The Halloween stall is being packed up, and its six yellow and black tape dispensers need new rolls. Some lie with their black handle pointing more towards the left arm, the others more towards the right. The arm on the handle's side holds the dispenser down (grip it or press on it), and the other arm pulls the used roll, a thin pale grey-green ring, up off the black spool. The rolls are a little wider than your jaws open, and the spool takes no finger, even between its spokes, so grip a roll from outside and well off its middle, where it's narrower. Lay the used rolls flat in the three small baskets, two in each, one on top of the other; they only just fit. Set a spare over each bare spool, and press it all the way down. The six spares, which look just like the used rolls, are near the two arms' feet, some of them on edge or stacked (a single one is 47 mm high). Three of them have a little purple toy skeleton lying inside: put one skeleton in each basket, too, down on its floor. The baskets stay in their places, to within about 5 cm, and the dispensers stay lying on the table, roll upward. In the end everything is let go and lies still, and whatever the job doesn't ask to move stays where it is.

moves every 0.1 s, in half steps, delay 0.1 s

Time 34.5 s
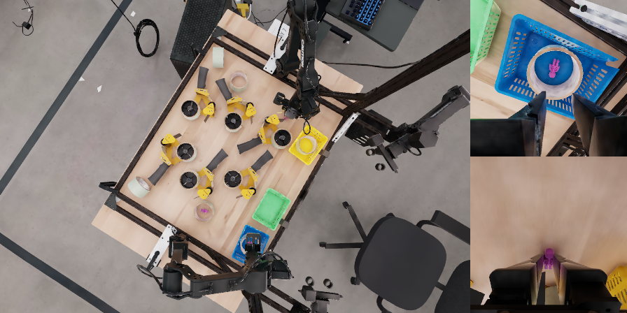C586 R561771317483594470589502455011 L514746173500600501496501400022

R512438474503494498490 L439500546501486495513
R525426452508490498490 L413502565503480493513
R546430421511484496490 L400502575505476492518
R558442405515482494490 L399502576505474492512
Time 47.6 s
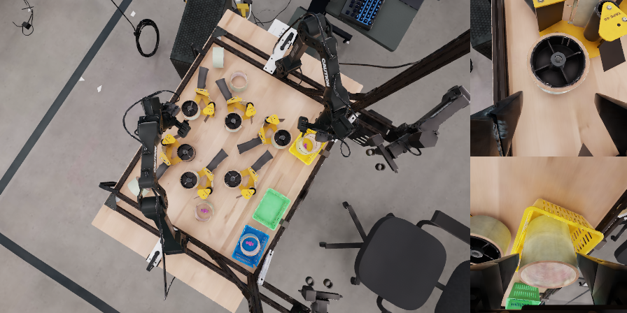C586 R583752288488591460597503477078 L438754315531584544577504437069

R501492509
R505484516
R497466523
R486454527
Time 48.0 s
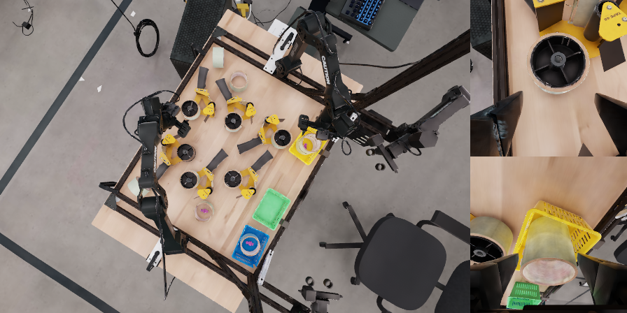C586 R583750290488591460597503477079 L438754315531584544577504437069

R449468540
R421490551503498501500
R400504562503498501496
R390502565503498501500
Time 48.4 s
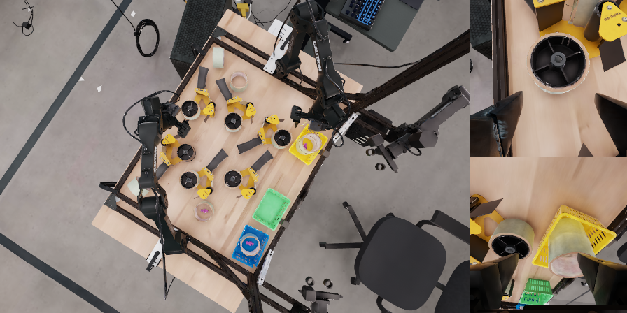C586 R572745298488591461597503477079 L438754315531584544577504437069

R386504570503498501494
R386502570503496501500
R386502570
R386500570501496502500
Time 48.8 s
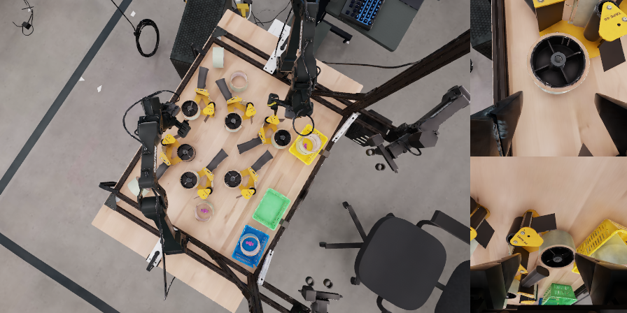C586 R549745311489592462598502478073 L438754315531584544577504437069

R387500572504496502495
R386500570504496502495
R387500569
R386500570503496501500
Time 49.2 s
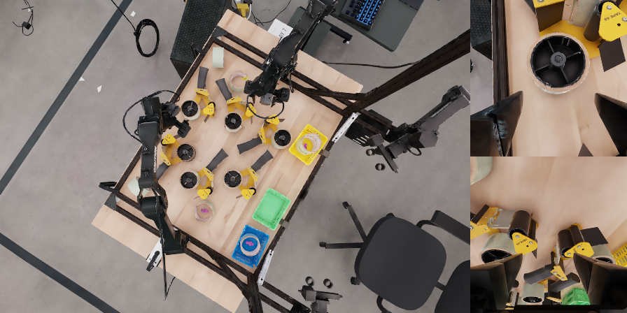C586 R526745325490592463598502480068 L438754315531584544577504437069

R387500569504496502500
R387500569
R387504569503498501500
R386506570
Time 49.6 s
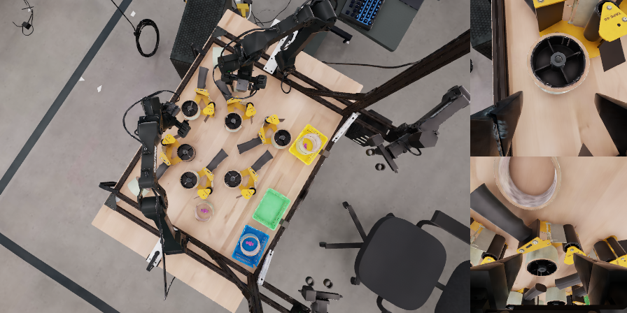C586 R504745338491593463598502481068 L438754315531584544577504437069

R387514569503496501500
R387516569503496501500
R391518567504496500500
R393518566
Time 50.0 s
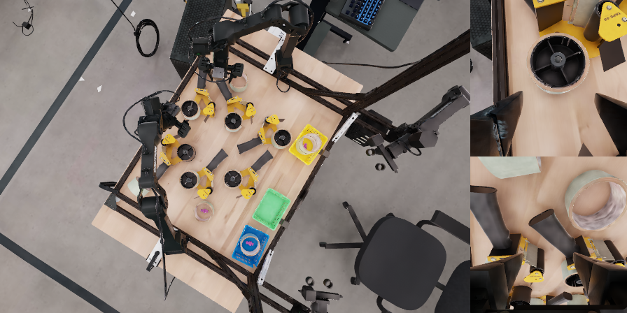C586 R481748352492593464599502483068 L438754315531584544577504437069

R410516556
R427514546503498501500
R452508529
R469504518
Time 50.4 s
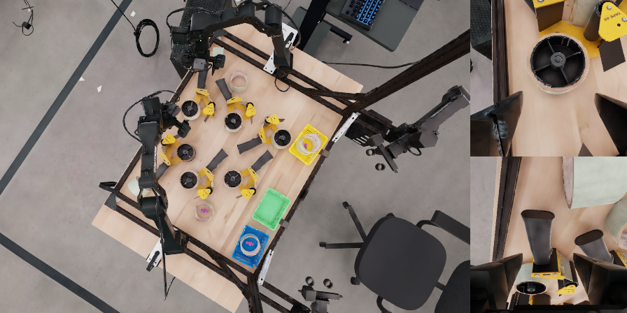C586 R464752362493593465599502484068 L438754315531584544577504437069

R486502508
R495500503
hold
hold
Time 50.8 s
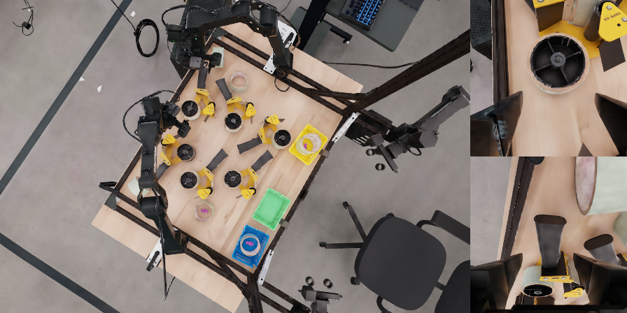C586 R461752364493594465599502485068 L438754315531584544577504437069

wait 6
R499516498 L503512501502498499509
R499534494 L504528502502498499509
R499554491 L510546508499500498506
R498562492 L515548517
R499550494 L518538522
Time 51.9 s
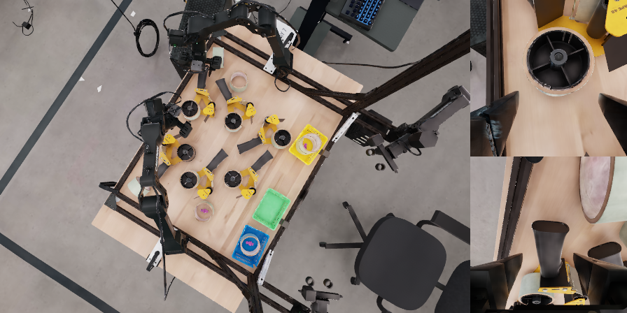C586 R461760363493594465599502485068 L440760316532584545578504437077

R500532496 L517526525
R499514498 L515512521
R500504500 L515506517
L508500509
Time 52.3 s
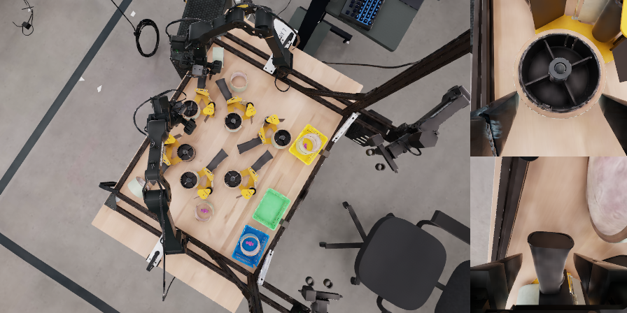C586 R461765362493594465599502485068 L443765320532584544578504437078

L502500503
R500500500500500500460 L503502501500500500460
R500500500500500500460 L502504499500500500460
R500500500500500500460 L502504499500500500460
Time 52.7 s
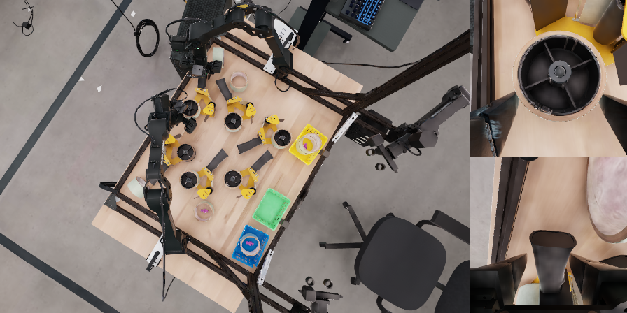C586 R461765362493594465599502485048 L443765321532584545578504438078

R500500500500500500461 L502502499500500500460
R500500500500500500461 L502502499500500500460
R500500500500500500460
hold
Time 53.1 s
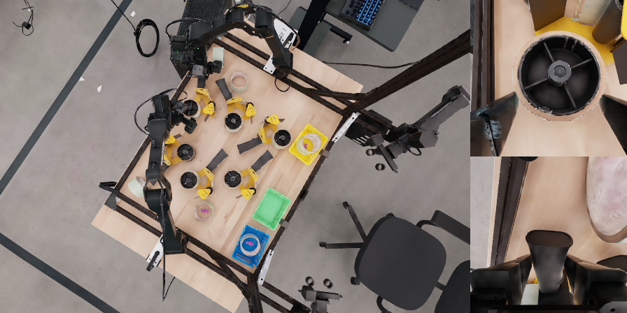C586 R461765362493594465599502485040 L443765321532584545578504438078

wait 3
L499482498
L500466496
L501438497
L501424497
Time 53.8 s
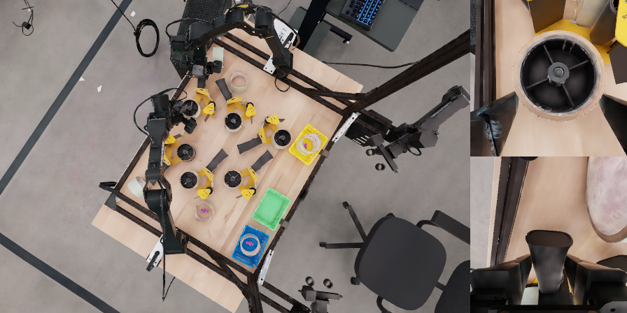C586 R461765362493594465599502485040 L443761320531584544578504438078

L501420497509502499490
L500420500516502500490
R500500500500500500521 L516448479512510500490
R500500500500500500522 L532468460507518500490
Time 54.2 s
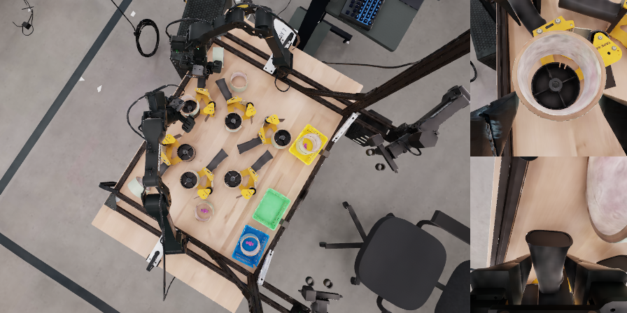C586 R461765362493594465599502485041 L444747320533581549577507437078

R500482504500500500519 L559488430503528501490
R504464507 L577496410499536503490
R504452507500500500519 L586502398497540502490
R508454505500500500519 L588500397497540502490
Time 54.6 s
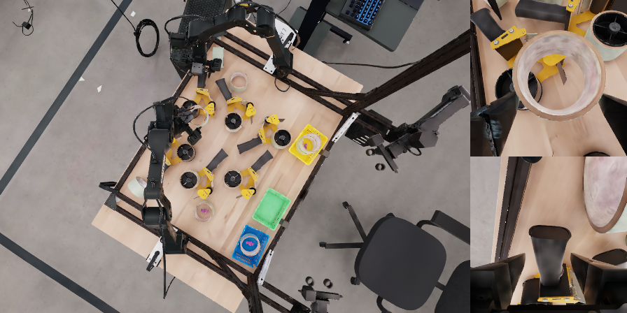C586 R461761363493594465599502485064 L457744306541581542563508422078

R533472508500500500512 L585500396497538502490
R561492508 L585500396497538502490
R599504514503500498500 L583500397497538502490
R620504517 L586500398497540502490
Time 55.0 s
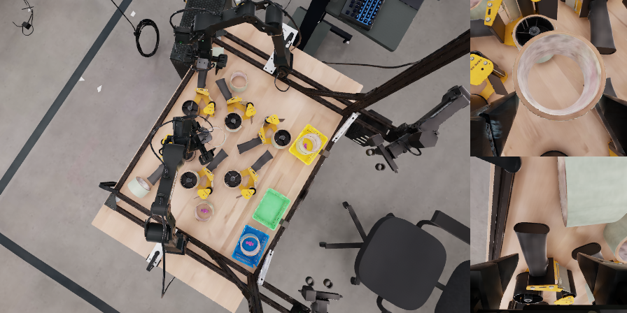C586 R470756364493594465599502485079 L475744285550583527539506408078

R631506518 L585498396497540502490
R629506517503500498500 L585498396497540502490
R609504515 L585496396497538502490
R590504511 L585498396497538502490
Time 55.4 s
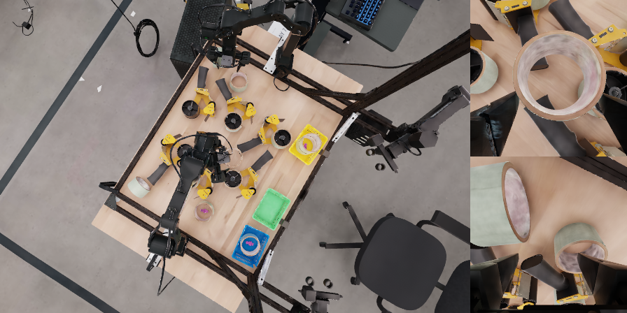C586 R494756368493594467599502484079 L492744265553584510512504401077

R559502509 L585502396497538502490
R538502505 L585504396497540502490
R515500502 L585508396498540501490
R506502499 L585508396500540500490
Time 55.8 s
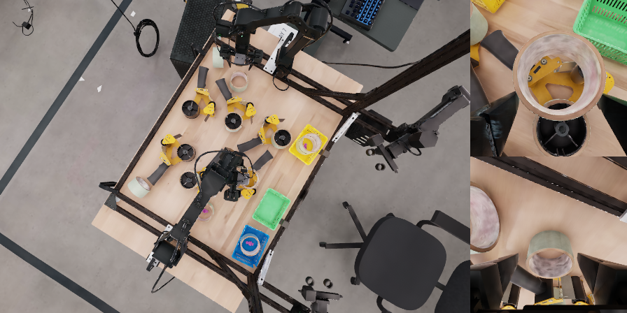C586 R505756369493594468599502484079 L510745244552585493485501401077

L583510400500538500490
L583510400499538498490
L571508416499532498490
L559508430500526500490
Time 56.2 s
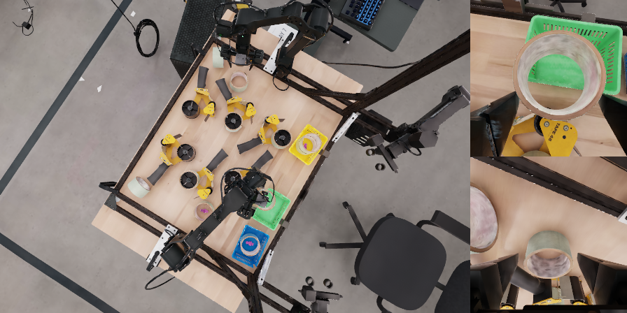C586 R506756369493594468599502485079 L527748224549585479460500409077

L537524460500516500490
L522544478500510500490
L508558493
L503562498
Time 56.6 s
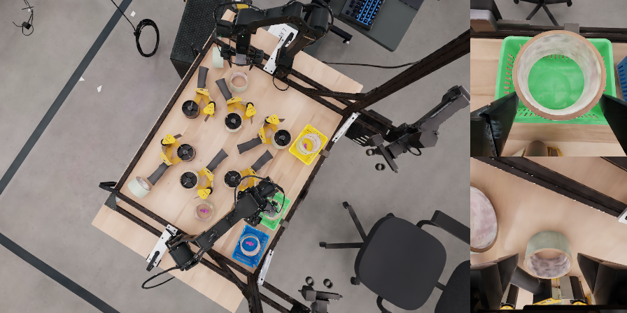C586 R506756369493594468599502485079 L534754216546585473450499413077

L501550502
L500532504
L501514502
hold
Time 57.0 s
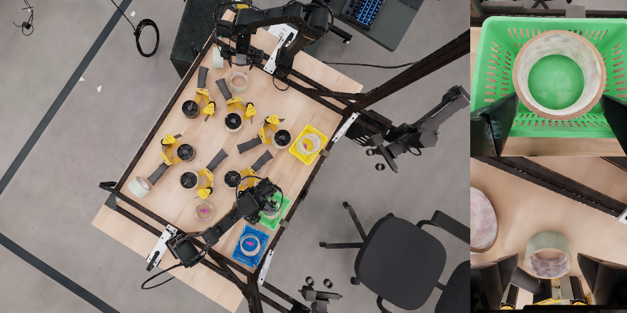C586 R506756369493594468599502485079 L534763216546585473450500414077

hold
hold
L500498504
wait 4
R500516496502500499500 L500498500502500499514
R498532489 L500498500
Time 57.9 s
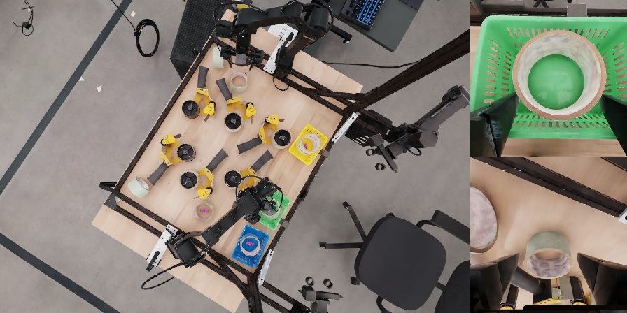C586 R506757369493594468599502485079 L534763216546585473450500414077

R497542479 L493490504
R494542471 L486482508
R494528471 L473460509500496500500
R496514474 L466440509499494503500
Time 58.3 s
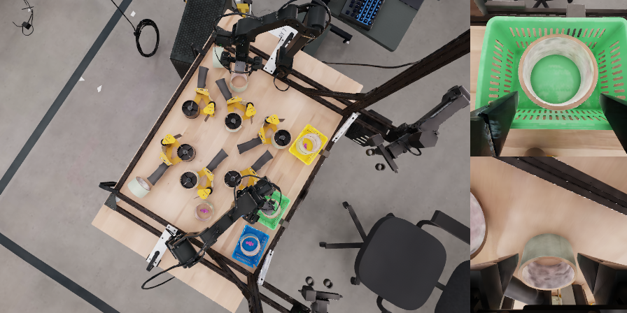C586 R505764365493595469599502485079 L532761217546585474450500413079

R496504481 L437456496498478508500
R500502488 L410482486498462513500
R499500494500500500460 L385502478500448519500
R499500494500500500460 L375504477498444520500
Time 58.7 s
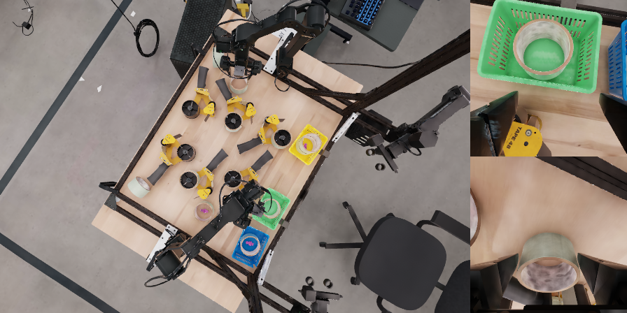C586 R505765362494595469599502485080 L518753215545588481466497406079

R500500496500500500460 L366506475499442522500
R500500500500500500460 L365504473499442522500
R501500502500500500460 L365506473499442522500
L364510471496440521500
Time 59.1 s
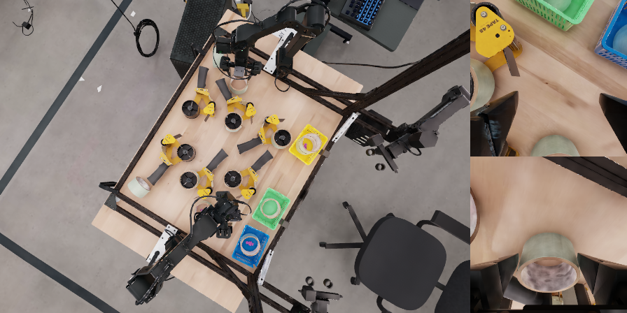C586 R505765361494595469599502485079 L491753210535593497506495400079

L368514474498442520500
L368518474501444521500
L389518477500452519500
L407518481499460514500
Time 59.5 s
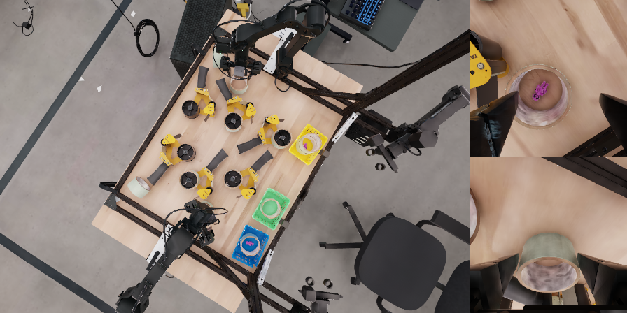C586 R505765361494595469599502485079 L464755204521598508544498410079

L441512486501474509500
L461508493500484507500
L485504498499494503500
L495502499
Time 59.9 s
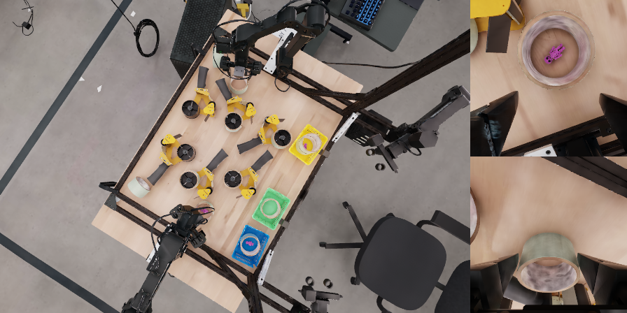C586 R505765361494595469599502485079 L453757201513599510559501419079

hold
hold
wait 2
R500482500 L504518502
R502462499 L508534505
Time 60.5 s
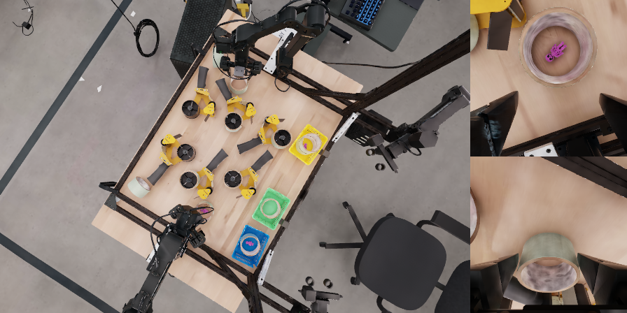C586 R504765361493595469599502485079 L453758201513599510559501419079

R499426498 L516542511
R500402500497498499490 L524542516
R477410488497498502490 L524528516
R457430474494498501490 L521514516
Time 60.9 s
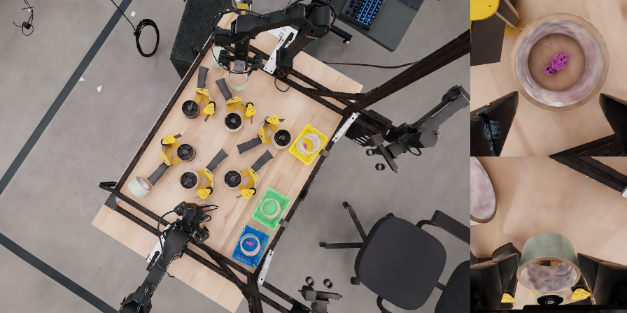C586 R504750361494595468599502486079 L456765203513599511559501419079

R422462458492498502490 L513504511
R402484449492498502490 L510502506
R388496441490498503490 L505500504500500500460
R385496440490500503490 L504500502500500500460
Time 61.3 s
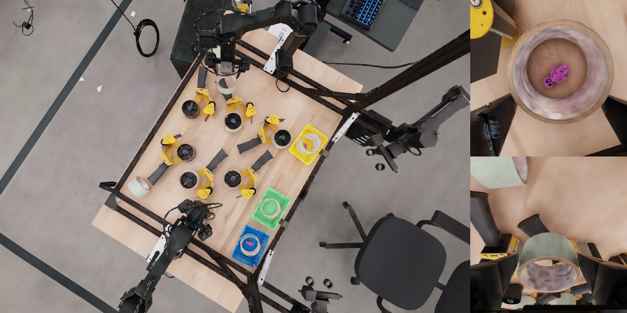C586 R488743352493593463599502487079 L459766205513599510559501419080

R384496438490498503490 L501500502500500500460
R383494439490498503490 L503500501500500500460
R389494442490498503490 L501500502500500500460
R397494447492498502490
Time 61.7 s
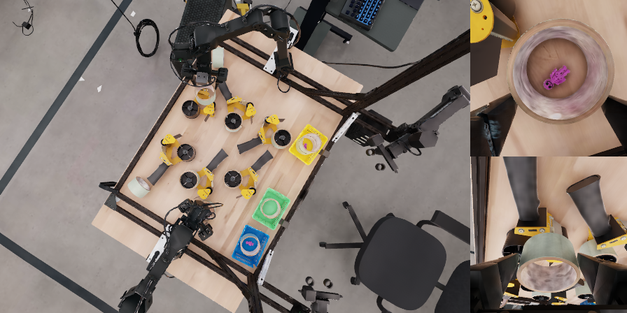C586 R465743340492590457599503488079 L459766206513599510559501419079

R419504457494498501490
R436512466495498503490
R465520484
R485524495
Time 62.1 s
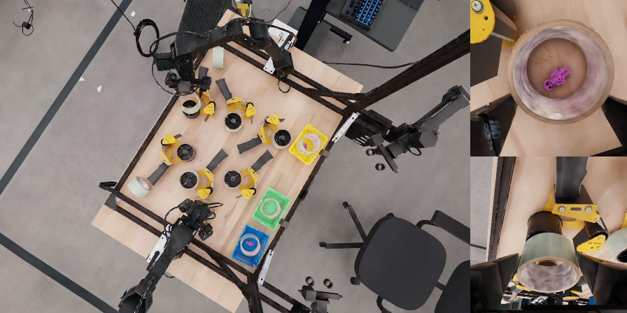C586 R450745332492588454599504490079 L459766206513599511559501420079

R499516498
R498508501
hold
hold
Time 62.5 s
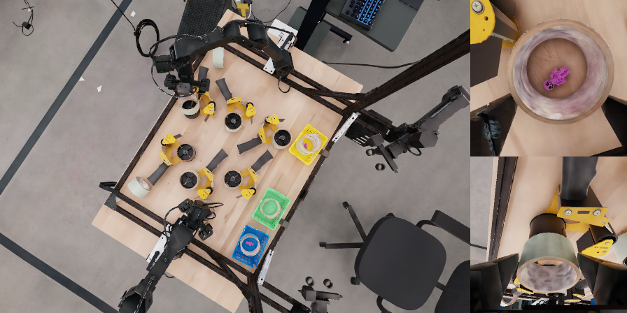C586 R450748332491588454599504490079 L459766206513599511559501420079

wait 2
L496484493
L493466488
L493430488
L493404488499498498490
L493394511502494496490
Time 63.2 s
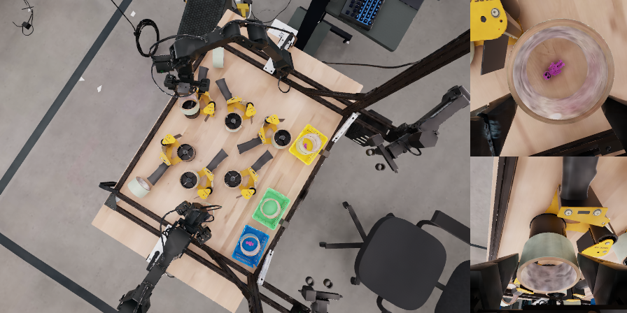C586 R450748332491588454599504490079 L458757204513599511560501420079

L490402529503492498490
L479438566505488497490
L472470593506486494490
L464492612508484493490
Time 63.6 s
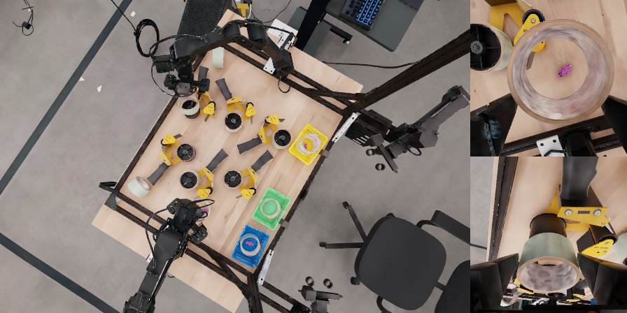C586 R449748332491588454599504490079 L455741213514598514565501424079

L462496620508484493490
L461498623508484493490
L459496622506482494490
L461496623506482494490
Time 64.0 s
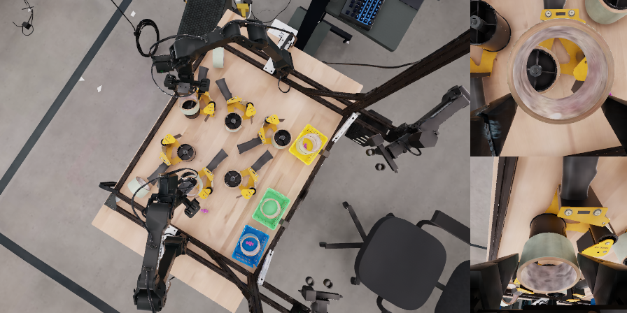C586 R449748332491588454599504490079 L447741236517597520573501432079

L460498621506484494490
L466500611508486493490
L467502601506486494490
L478524573504488495490
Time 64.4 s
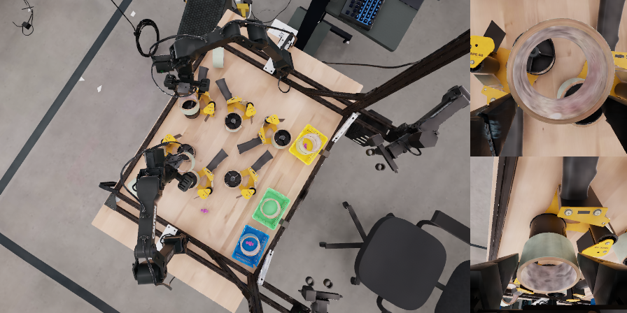C586 R449748332491588454599504490079 L440741259518595526581501441079

L486546548502492496490
L494546522
L498532508502498499490
L500514500
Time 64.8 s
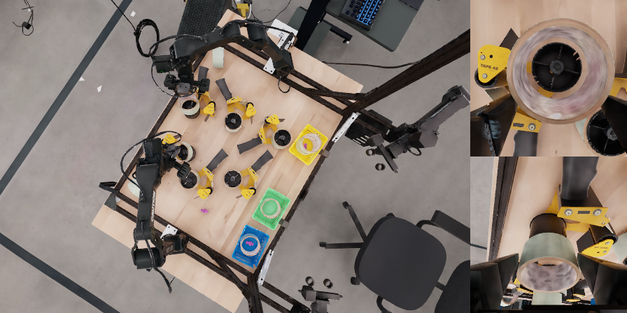C586 R449748332491588454599504490079 L437748267519594528583500445079

L502506499
hold
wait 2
R500506500 L499506498
R500512500 L500510500
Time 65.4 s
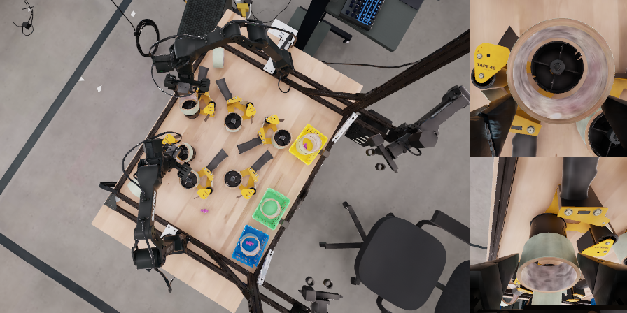C586 R449748332491588454599504490079 L437750267519594529584500445079

R500518500499500498490 L499516498
R500516500 L500516500
R499514494 L504514502
R498510489 L507510508
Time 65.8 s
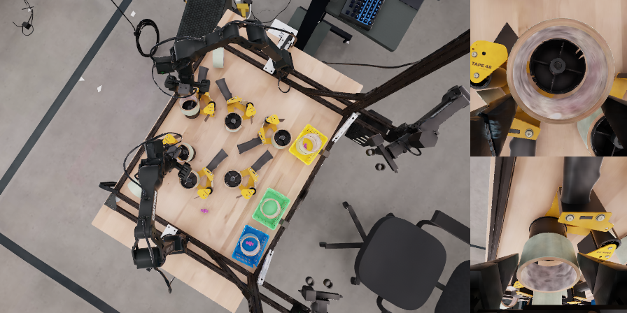C586 R449751332492588453599504489079 L437752267519594529584500445079

R499512494 L506512506497498499490
R499512498503502501490 L501514502497498502490
R500514500504502500490 L500514500495500503490
R500514500506500499490 L500514500495502503490
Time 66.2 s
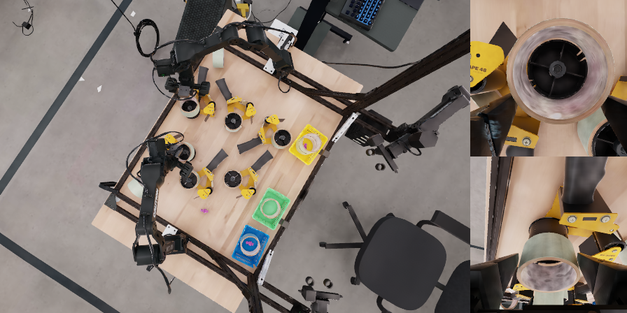C586 R449753331491588454599504489079 L438755268518594527584500446079

R502514499511500498490 L501514502491500505490
R499514498515500498490 L501514502488500507490
R501516497517500497490 L501514502487500510490
R499514498515502498490 L501514502486500511490
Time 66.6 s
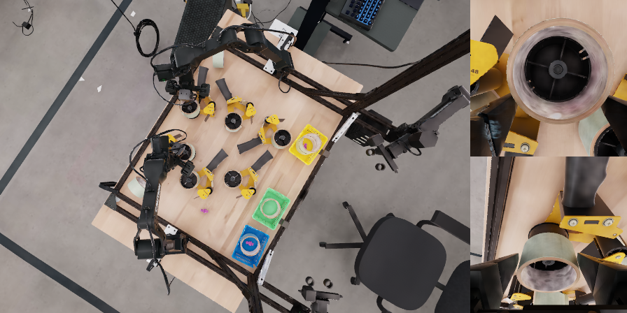C586 R449756330492592461599504489079 L438757269515597521584499445079

R499516498517502497490 L500514500486500511490
R499514498517502497490 L498514501487500510490
R500516500511500498490 L500518500491500505490
R501518502 L500518500
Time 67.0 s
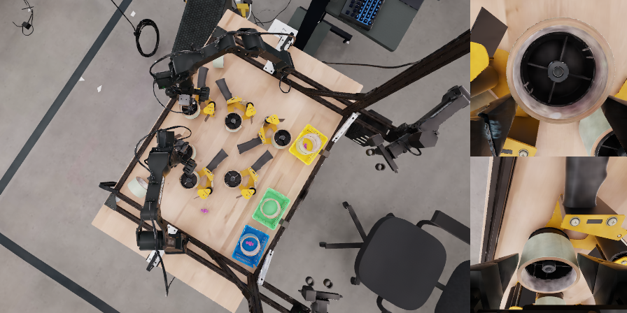C586 R449758330493596471599504489079 L439760269509599512583500445079

R501520502 L499520498
R500520500 L499520498
R501520502 L499520498
R501520502 L499520498
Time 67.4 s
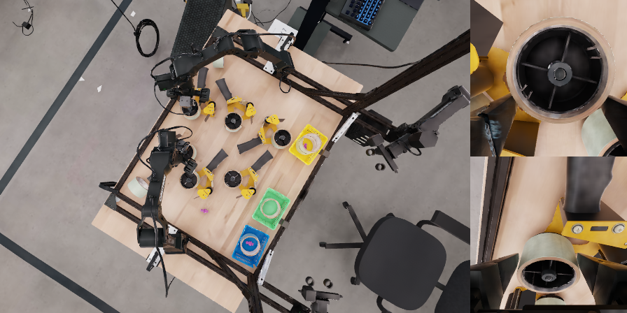C586 R449762330494596472599503489079 L438764269508599512584500445079

R500512500 L497512499
R501508502 L497506499
R501506502 L499506498
R501506502 L501506497
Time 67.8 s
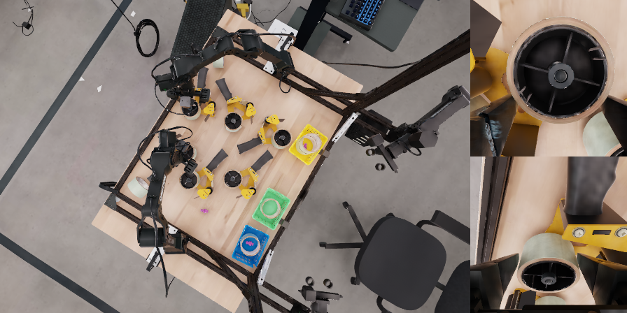C586 R449763330493596471599504489079 L438764269508599512584500445078

R503506501 L498506497
R501506502 L498506497
R503508501 L498506497
R501508502 L499506498
R501508502 L499506498
R501506502 L499506498
R503506501 L498506497
R501508502 L499506498
R501506502 L498506497
R501506502500500500514 L500506496498500501514
R501506502 L498506497
R503500510 L494498490
R503488517 L492486486
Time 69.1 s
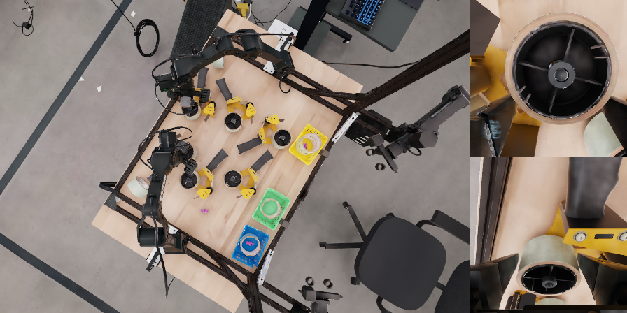C586 R449764330494596471599503489080 L438765268508599512584500445079

R508462521 L491458485500500500480
R512442521 L490436483498502501480
R536436521 L499442479498510504469
R558440524 L509462472497516507480
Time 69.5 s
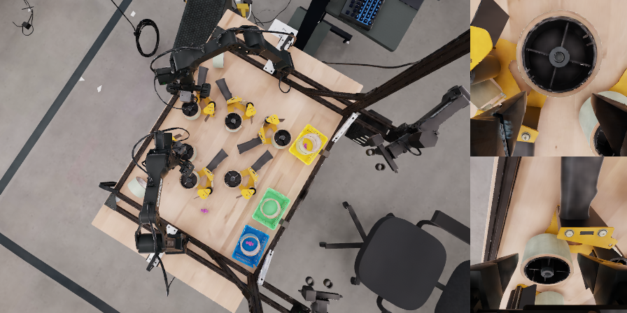C586 R451756334494596472599503489080 L436756265507599511583500444058

R563452521 L529486439495534515488
R555460518 L543498412493546520500
R537472511 L553506389489558525500
R523482507 L554502384489560525500
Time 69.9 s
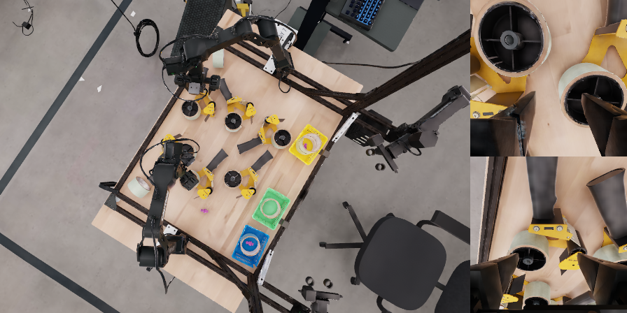C586 R461746338493596472599504489080 L443753253499600506566505425042

R511492503 L554502380489562528500
R505498501 L555502381490562527500
L555502381490562527500
L556502383489560525500
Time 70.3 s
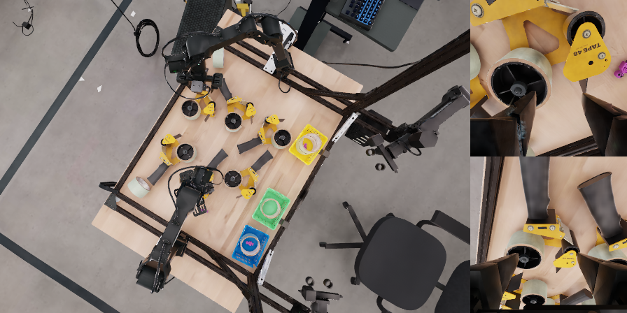C586 R463745339494596472599503489080 L455753230483598503527507404042

L548510397489558525500
L540518411491554524500
L525542441494538517500
L515562466497524511500
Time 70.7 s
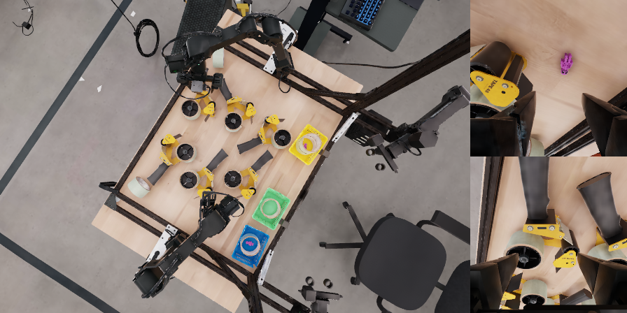C586 R464744339494596471599504489080 L465755211469595505488502401042

L505554488499510505500
L502534496499508503500
L498516501
L500506500
